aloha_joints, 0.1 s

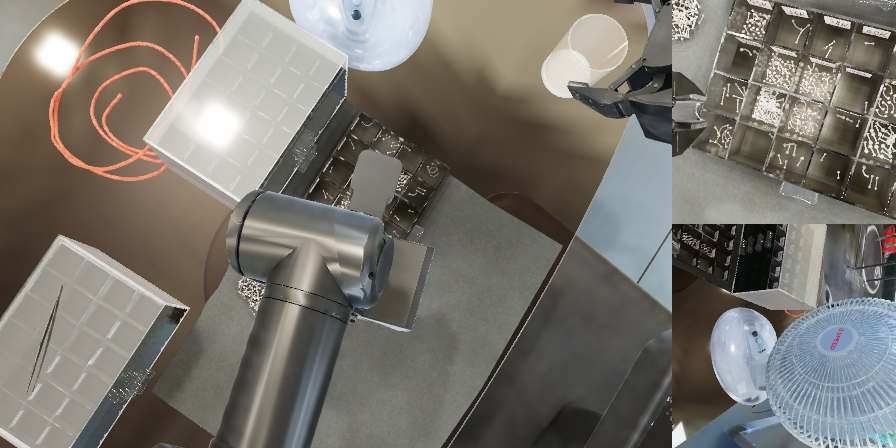R joints 81 -23 -23 -136 -26 4 5, 196 -349 234, 82 10 -56, 14 -99 4, 105. L joints -37 8 -80 -85 54 87 16, 263 -14 48, 1 0 -100, -96 -28 -1, 13. Camera 234 52 976, 9 -13 -99, -84 -55 0
[-0.643, 0.141, -1.398, -1.482, 0.942, 1.514, 0.271, 0.13, 1.413, -0.400, -0.397, -2.380, -0.462, 0.073, 0.079, 1.00]

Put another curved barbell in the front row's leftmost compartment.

[-0.605, 0.117, -1.359, -1.457, 0.945, 1.528, 0.311, 0.00, 1.413, -0.400, -0.397, -2.380, -0.462, 0.073, 0.079, 1.00]
